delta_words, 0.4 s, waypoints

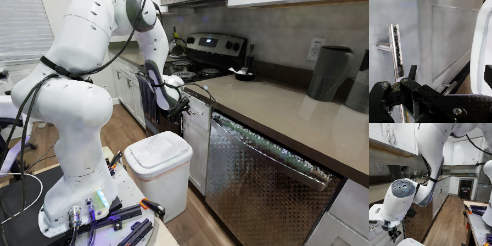R -4 530 987, 46 84 28, -72 54 -45, 87. Camera 360, 0 49 87, 100 0 0

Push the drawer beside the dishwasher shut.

R right 28 away 24 tipaway 1 ccw 1 tipright 1 open 1
